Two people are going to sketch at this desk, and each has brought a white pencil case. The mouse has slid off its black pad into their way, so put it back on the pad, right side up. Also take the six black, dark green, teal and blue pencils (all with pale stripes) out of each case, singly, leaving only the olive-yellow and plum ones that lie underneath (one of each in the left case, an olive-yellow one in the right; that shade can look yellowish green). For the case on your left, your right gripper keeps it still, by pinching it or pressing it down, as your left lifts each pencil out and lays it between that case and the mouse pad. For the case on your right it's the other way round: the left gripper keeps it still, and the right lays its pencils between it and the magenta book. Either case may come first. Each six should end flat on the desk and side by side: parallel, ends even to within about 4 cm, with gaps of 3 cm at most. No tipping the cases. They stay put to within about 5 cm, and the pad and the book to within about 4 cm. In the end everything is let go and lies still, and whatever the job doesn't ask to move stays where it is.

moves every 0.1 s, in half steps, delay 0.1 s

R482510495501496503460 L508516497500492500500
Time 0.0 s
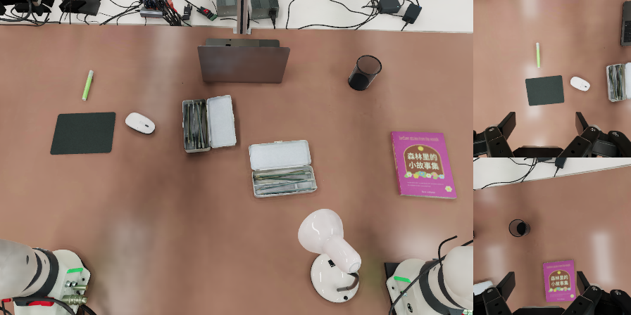C567 R661625405499599510599503487087e642577282 L376633397502600499600498495086e373573279

R466518492503490504460 L516530495500484500500
R442532486504484506460 L527550491500476500500
R421542478505480507460 L538564486502470501500
R430534474504484506460 L537554485502476501500
R426532465504484506460 L538554481502476501500
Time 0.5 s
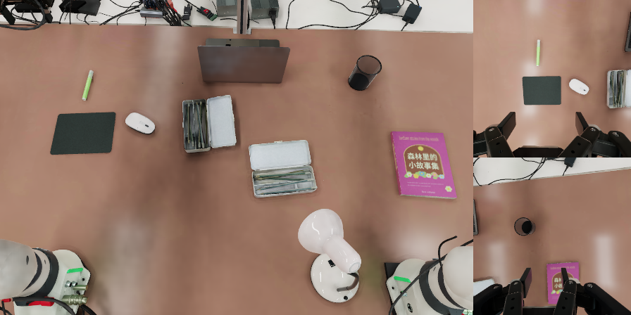C567 R654631406496599510600504493040e641576281 L378641397502600498600498506086e373573279

R423532461505482507467 L539554477502474501500
R416536462507480508482 L539558475502470501500
R435528465505484507495 L532542476504476502500
R433530464505484507500 L533544474504474502500
R430530465507484508500 L534546472504472502500
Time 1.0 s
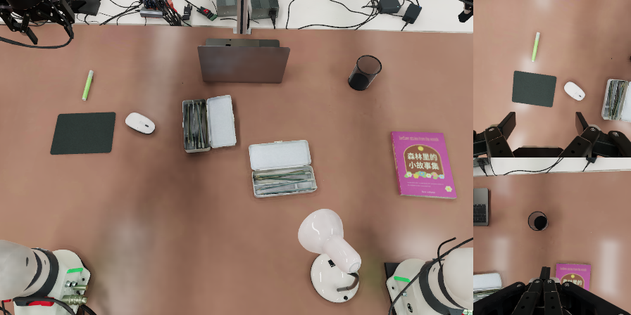C567 R641638403492599511600508502001e638574276 L385653396502600497598499521086e374573279

R421536465507480508500 L537552471504468502500
R437528469506484505500 L530540472504476502500
R434530467508484506500 L530542472504476502500
R429530467508482506500 L531544473504472502500
R421534465509480509500 L536552473504468502500
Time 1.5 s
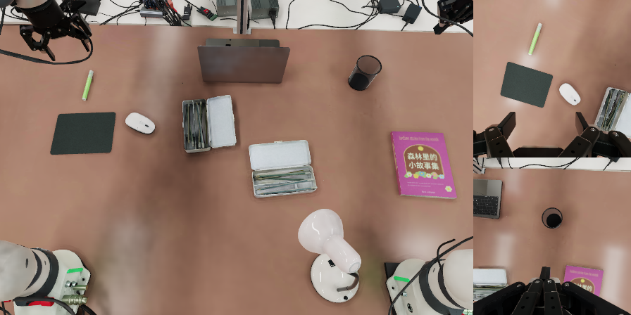C567 R629645400488599512599511511001e636573272 L391664393501600497593500536086e375573279

R437526469508484506500 L530540477504474500500
R436528468508484506500 L530544477504474502500
R432528466510482507500 L531548478504472502500
R421534465509480509500 L538556479504468502500
R437524469508484506500 L531544482504474502500
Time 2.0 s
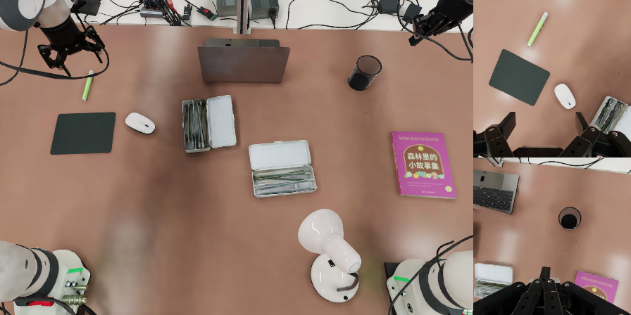C567 R616652397483598514597514522001e635572268 L397674390501600498585500552086e376573278

R437526469508484506500 L533548483504474502500
R433526469510482507500 L533554488502472501500
R425532467511480510500 L538564488502468501500
R441524470508484506500 L530554490502476501500
R439526469508482506500 L531558491502476501500
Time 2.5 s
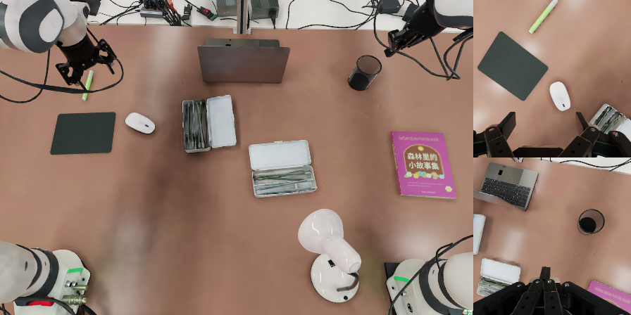C567 R602659394478596515593516532001e633572267 L402684387501600499575500566086e377573279

R435526469510482507500 L533562492502474501500
R424530469512480508500 L536568491501470503500
R441522470510484507500 L530554493501478503500
R439524469510484507500 L529558492501478503500
R436526472512482508500 L527560496503476504500
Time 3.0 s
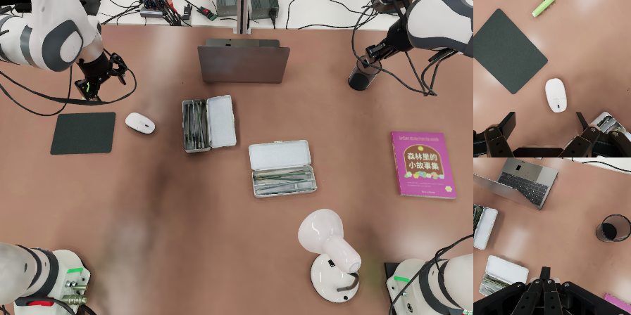C567 R591665391473595517589518542001e632572266 L408695385501600498565500576086e379574283

R425532471512480508500 L528570494503474504500
R441524475511484505500 L522556496503480504500
R438528476511484505500 L522560496503482504500
R435532478511482505500 L521564495503484504500
R424538477512480508500 L522572496503484504500
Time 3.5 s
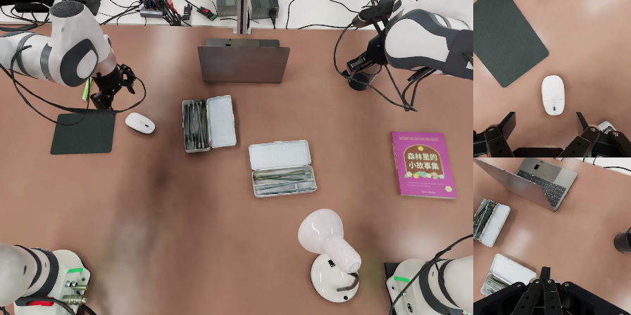C567 R578672386468593519583518552001e630572266 L413707384501600498553501585086e381577289

R439532483508484506500 L518558496504488502500
R437536484508484506500 L514554498504492502500
R433536486510482507500 L512550499
R422542486512480508500 L509550500
R437534486511484505500 L507538499
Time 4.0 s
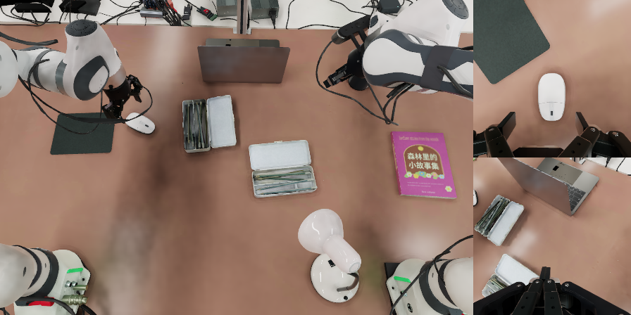C567 R565678383463591520577518562001e628573268 L415718383501600499548500588086e383580295

R436536486511486505500 L506534501
R431536486511484505500 L504528500
R423540484513482506500 L504526502
R439532487509486504500 L502520501
R437536486511486505500 L502518501
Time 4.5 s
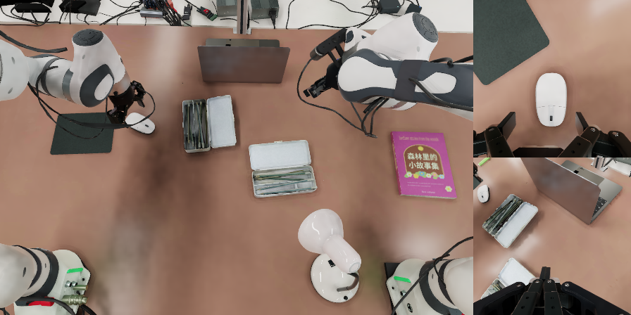C567 R552685380458588522570516570001e625574273 L416724382501600499548500588086e384582299

R433538486511484505500 L501516503
R423542484513482506500 L501514503
R437534486509486504500 L501510503
R435536487511486505500 L501508503
R429534489511486505500 L501504503
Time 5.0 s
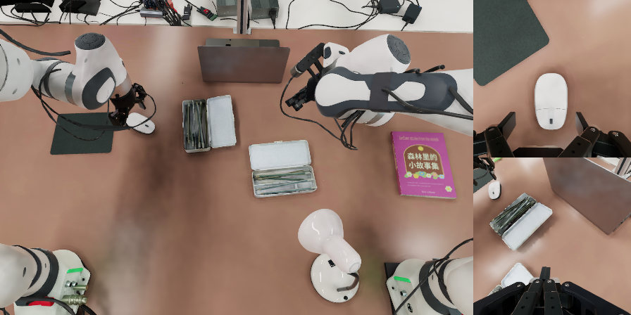C567 R541693376454586522563513577001e622577279 L416727382501600499548500588086e384583300

R418538490513484506500
R431528494511488505500
R427532494510488507500
R425536494510488507500
R415540491512486508500
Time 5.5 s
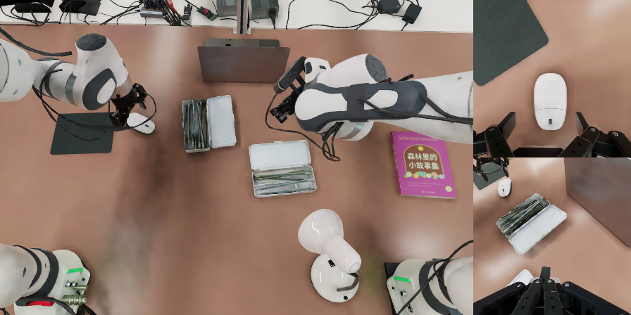C567 R529700372451584524556510582001e618580285 L417727382501600500547500588086e385583301

R430532496510488507500
R429536494511488505500
R428538493511488505500
R420542489513488506500
R434532494508490506500
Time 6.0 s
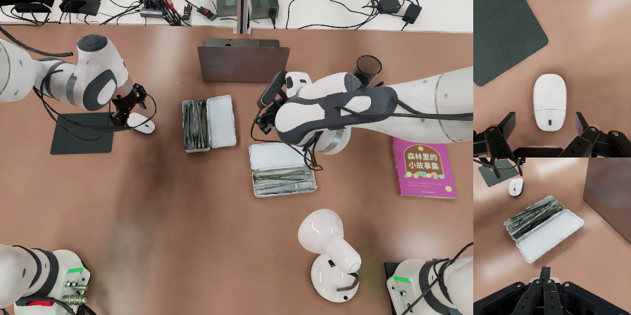C567 R517707368447581525549505587001e614586293 L416727383500600500547500588086e385583301

R431538490508490506500
R429540489508490506500
R423542484511490505500
R435534487511492505500
R437534486509494504500
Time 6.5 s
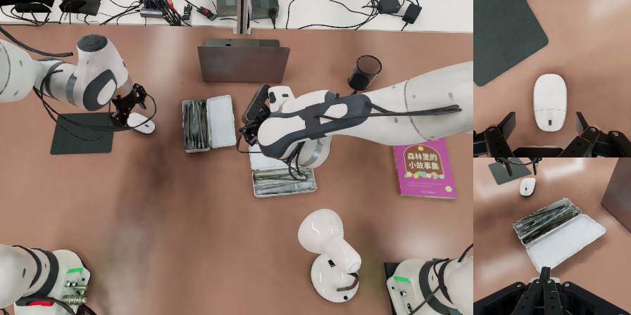C567 R506714363444579525543502590001e610594302 L416727383500600500547500588086e385583301

R443532489507494504500
R446528491505496503500
R453522492505496503500
R460518495505496503500
R467514499
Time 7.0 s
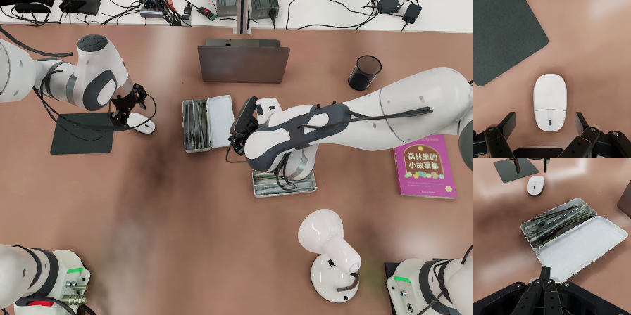C567 R498721359442577525541502591001e605601307 L416727383500600500547500588086e385583301

R470512501
R472510502
R477506502
R477508502
R479508503
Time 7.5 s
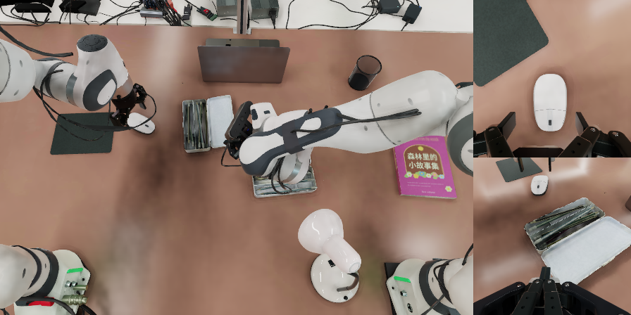C567 R494723357441577525541502591001e603604308 L416727383500600500547500588086e385583301

R479508503
R482506504
R486504506
R489500508
R490500511
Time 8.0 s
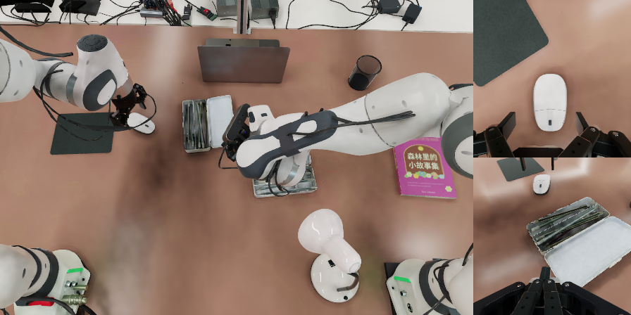C567 R493724356441577525541502591001e601605308 L416727383500600500547500588086e385583301

R490498511
R492500507
R494500504
R496502500e492500494
hold
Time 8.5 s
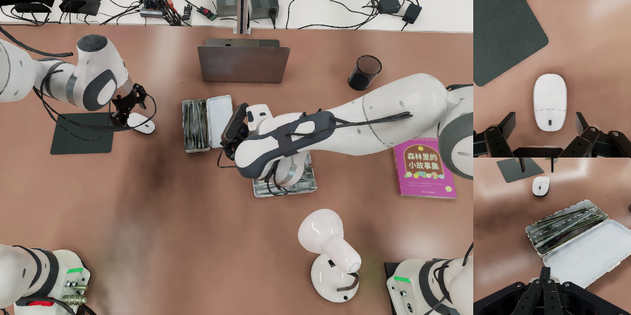C567 R491724357441576526540500592001e601605308 L416727383500600500547500588086e385583301

hold
R505500494
R505498494
R505496494
R507498495
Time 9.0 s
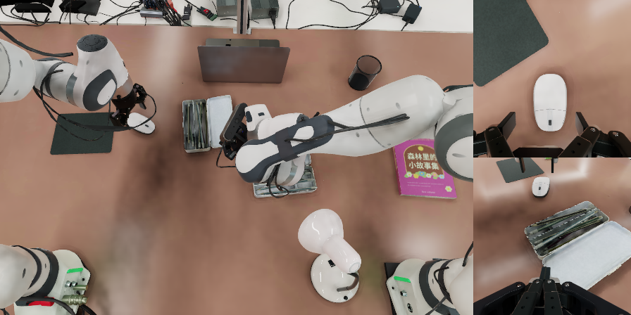C567 R491725358441576526540499592001e600606308 L416727383500600500547500588086e385583301

R507498495
R509498496
R508496497
R505494498
R504494500
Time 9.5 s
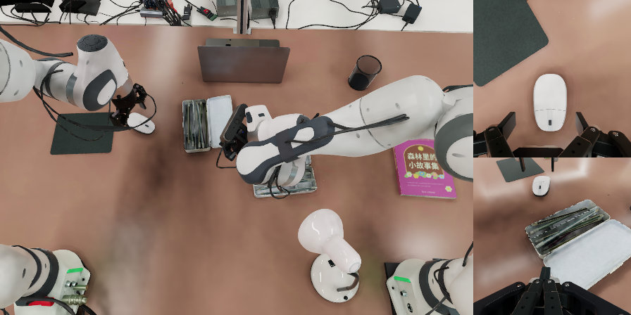C567 R491725357441576526540500592001e600606308 L416727383500600500547500588086e385583301

R504494500
R503494499
hold
hold
hold
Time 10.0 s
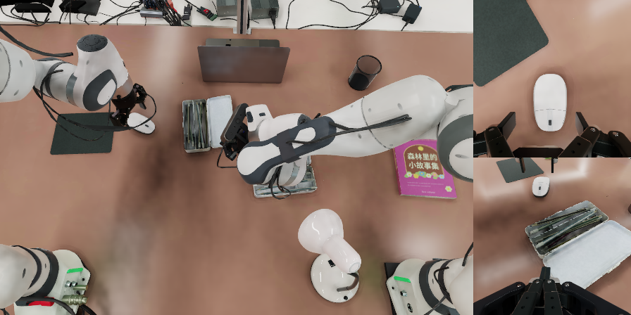C567 R492724357441576526540499592001e600605308 L416727383500600500547500588086e385583301

hold
hold
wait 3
R485504504 L501516503
R470508507500502500500 L502532505
R449512512501506503500 L501546507
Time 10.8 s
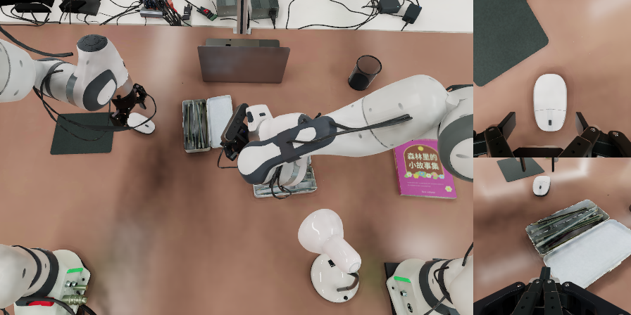C567 R492724357441577526540500592001e600605307 L416727382500600500547500588086e385584301

R427514517503508504500 L502556510
R433512513502506505500 L502552510
R436516512502506505500 L501550512497502501500
R445522517502508505500 L500546513
R453526521502508505500 L500540518
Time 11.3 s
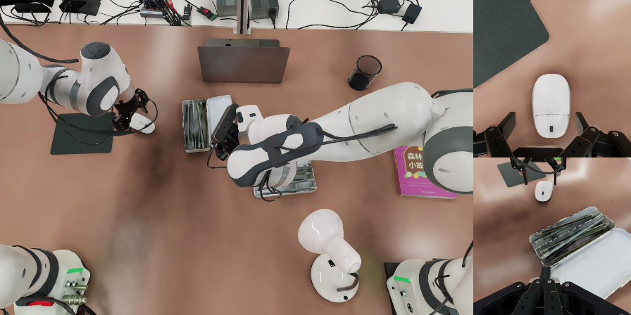C567 R484724357441576527541500591001e594607305 L417733381500600500548500588086e386586304

R458526521502508505500 L501538521
R467532517501508503500 L501534521
R474536516501506503500 L499530520
R479538514502506501500 L499524520
R481536511501506503500 L499520520
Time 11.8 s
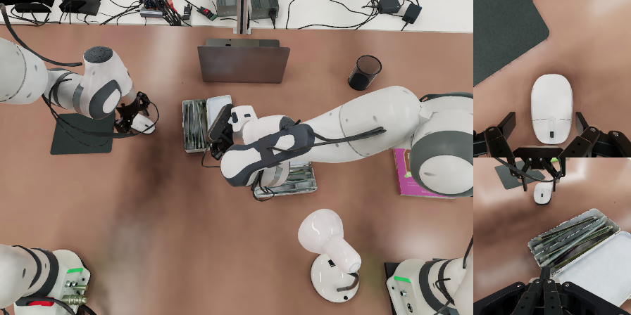C567 R481726359440575527542500591001e591610305 L417737381500600499548500588086e386587306

R483536512504506502500 L498518521
R483534512504506502500 L498518521
R483534512504504502500 L497518519
R481532511504504502500 L498518517
R484532510505504503500 L499514511
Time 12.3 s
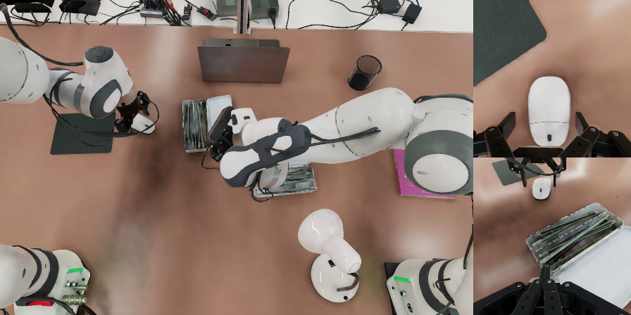C567 R481729359441576527543501590001e590612306 L417737382500600500548500588086e386588307

R487532509505504503500 L501508507
R485528508505502503500
R484524510505502503500 L503496499
R483518512505502503500 L501494498
R485516512 L500494496
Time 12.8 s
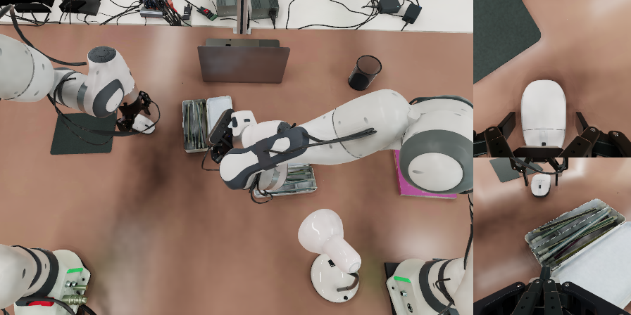C567 R481732358441576528544501590001e590614307 L417740384500600499548501588086e387590309

R485516512 L497494496
R485516512 L497494496
R487516509 L497494496
R488516505 L497494496
R495514502 L498494495
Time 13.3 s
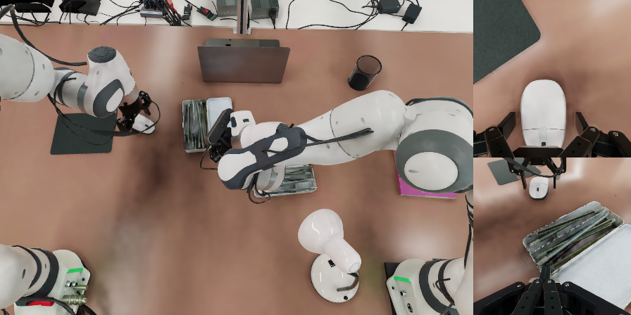C567 R479732360440574530545500589001e589616307 L417740384500600499548501588086e387590309

R501516498 L498494495
R504516497 L498494495
R505516494 L498494495
R505514494 L498496495
R505514494 L498496495
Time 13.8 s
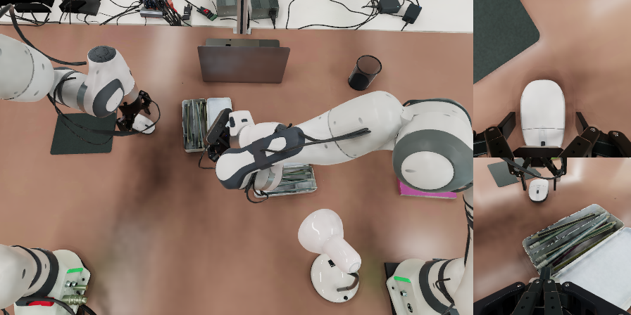C567 R478732360440574531545499589001e588617308 L417739385500600500548500588086e387590309

R505514494 L499498493
R505514494 L498500495
R505514494
R505514494
R505514494
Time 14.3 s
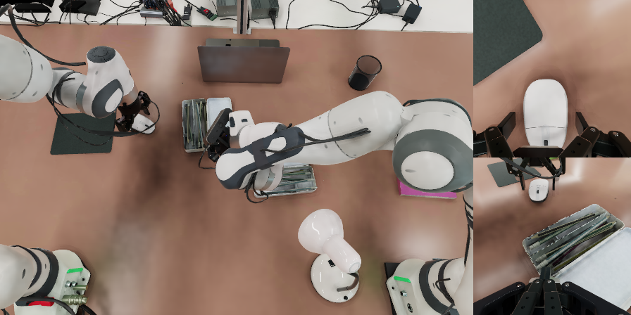C567 R478732360440574531545499589001e588617308 L416739384500600499548501588086e387589308

R505514494
R505514494
R505514494 L502500501500500500460
R505514494 L502500501500500500460
R505514494 L502500501500500500460
R505514494 L502500501500500500460
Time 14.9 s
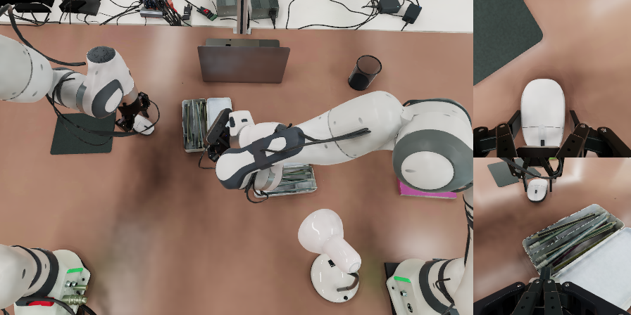C567 R478732360440574531545499589001e588617308 L417739384500600500548500588065e387589308

R505514494 L500502500500500500460
R505514494 L500502500500500500460
R505514494 L500490500500500500460
R505514494 L500480500
R505514494 L496462500
R505514494 L492446498
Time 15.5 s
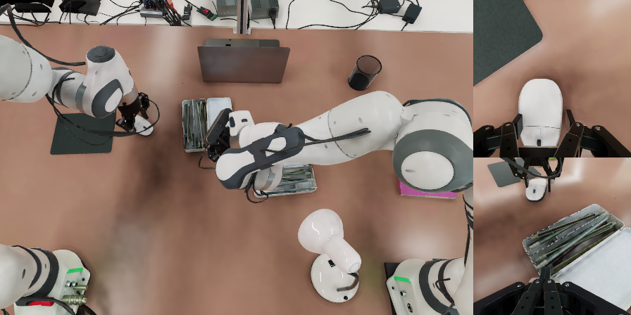C567 R478732360440574531545499589001e588617308 L417738384500600500548500588060e387589308

R505514494 L474428494
R505514494 L454418488
R505514494 L429430480
R505514494 L412446476
R505514494 L411464473
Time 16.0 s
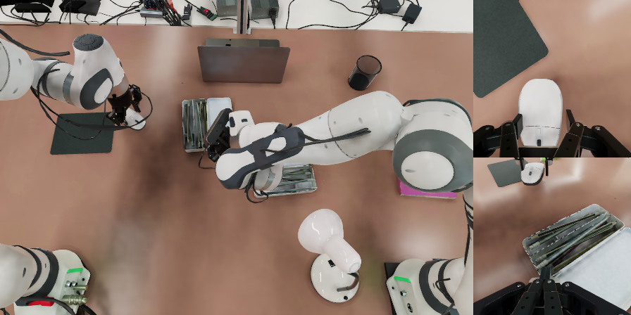C567 R478732360440574531545499589001e588617308 L410728384499600500549500587060e384584301

R505514494 L409480472
R505514494 L411490473
R505514494 L418494477
R505514494 L416494480
R505514494 L415494482
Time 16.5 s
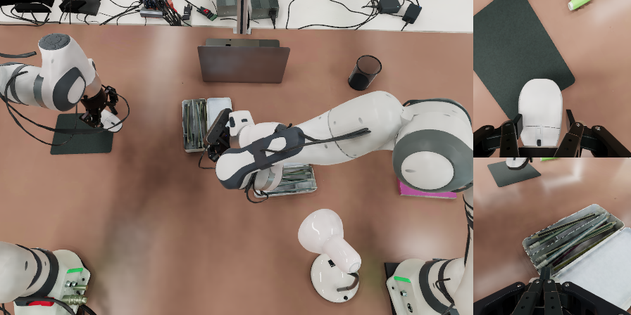C567 R478732360440574531545499589001e588617308 L392725380499600499549502587060e378580296

R505514494 L419494484
R505514494 L416502485
R505514494 L420510485
R505514494 L428516488
R505514494 L448514492
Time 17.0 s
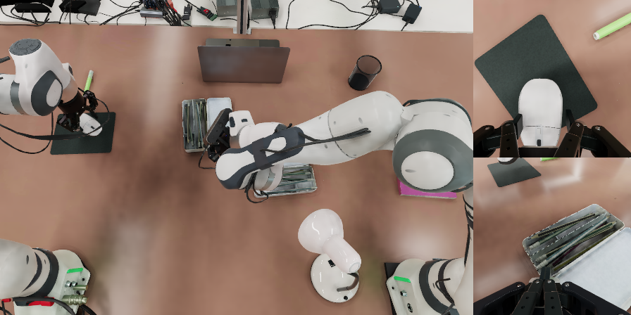C567 R478732360440574531545499589001e588617308 L377726376499600498549502587060e374579294

R505514494 L466520496
R505514494 L479526501
R505514494 L485532504
R505514494 L487532507
R505514494 L488536510
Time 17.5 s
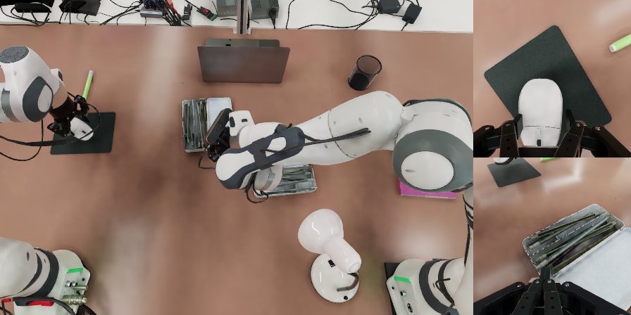C567 R478732360440574531545499589001e588617308 L369729374499600499549501587060e372579294

R505514494 L492536512
R505514494 L494536513
R505514494 L496530513
R505514494 L496528513
R505514494 L495528515
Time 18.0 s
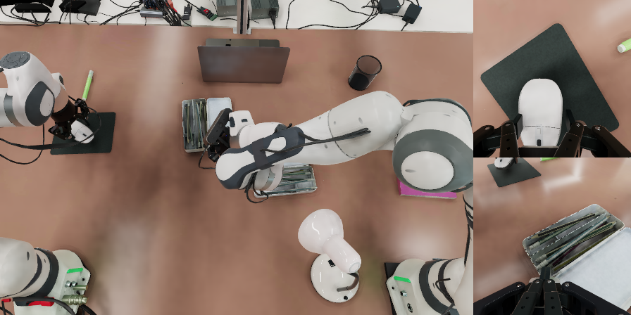C567 R478732360440574531545499589001e588617308 L369733373499600499549501587060e372580297

R505514494 L496526516
R505514494 L496526516
R505514494 L496522516
R505514494 L496518516
R505514494 L496516516
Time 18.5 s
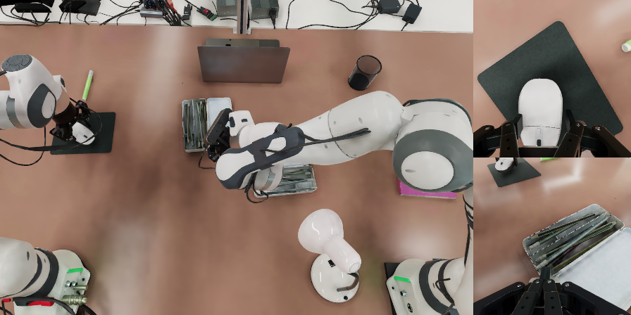C567 R478732360440574531545499589001e588617308 L368735373499600499549501587060e372581299

R505514494 L496514516
R505514494 L496512516
R505514494 L497510514
R505514494 L501506512
R505514494 L504502506
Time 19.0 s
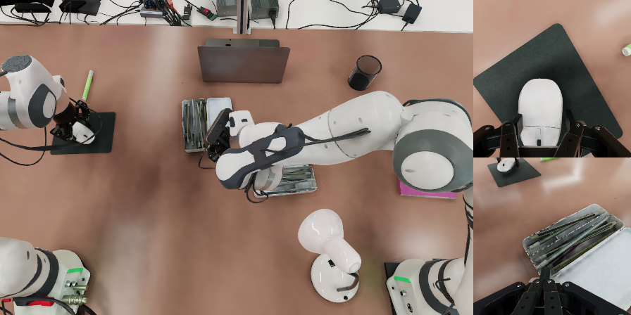C567 R478732360440574531545499589001e588617308 L367737374500600500548501588060e371582300

R505514494 L504500502
R505514494 L505498498
R505514494 L505496498
R505514494 L504496497
R505514494 L502496496
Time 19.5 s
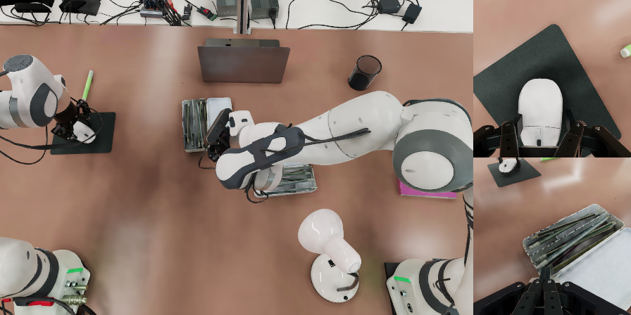C567 R478732360440574531545499589001e588617308 L368737375500600500548500588060e371583302

R505514494 L502496496
R505514494 L499496497
R505514494 L499496497
R505514494 L499496497
R505514494 L499496497
R505514494 L500496496
R505514494 L502496496
R505514494 L502496496
R505514494 L502496496
R505514494 L499496497
R505514494 L499496497
R505514494 L499496497
R505514494 L500490496500498500526
R505514494 L500484496500498500526
R505514494 L501472494500498500526
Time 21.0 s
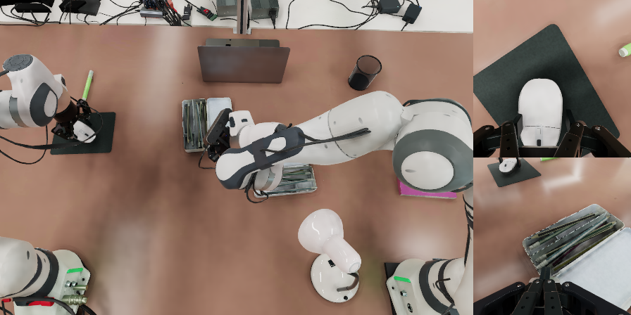C567 R478732360440574531545499589001e588617308 L368737375500600500548500588063e371583301

R505514494 L499464493498500499520
R505514494 L504444491498500499508
R505514494 L507430490
R505514494 L535420493497508501500
R505514494 L562418493496516500500
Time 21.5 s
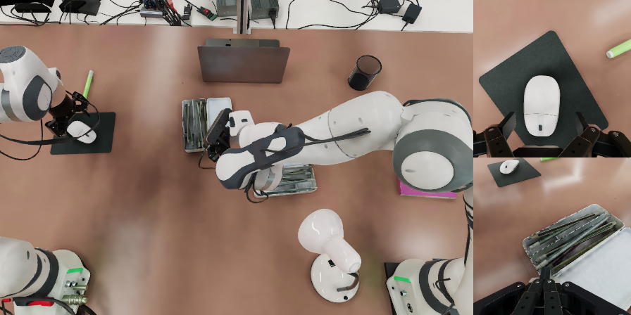C567 R478732360440574531545499589001e588617308 L368729376500600500548499588086e372579295

R505514494 L588440495493524501500
R505514494 L597466498493530501500
R505514494 L584488502495528502500
R505514494 L580504509493530501500
R505514494 L580510514492532503500
